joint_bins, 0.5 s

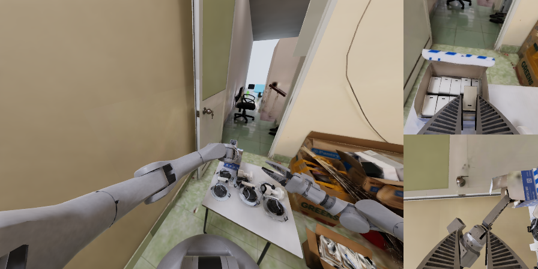R joints -49 -62 -22 -55 114 -58 65, 502 -333 211, 70 71 11, 2 13 -99, 43. L joints -1 0 64 -65 -75 34 37, 669 -218 119, 63 -39 -67, -42 -90 14, 21. Base. Camera 38 26 687, 86 1 -50, 1 -100 -1

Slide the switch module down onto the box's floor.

128 128 128 128 128 128 128 96 130 128 128 128 129 124 126 17 128 128 128
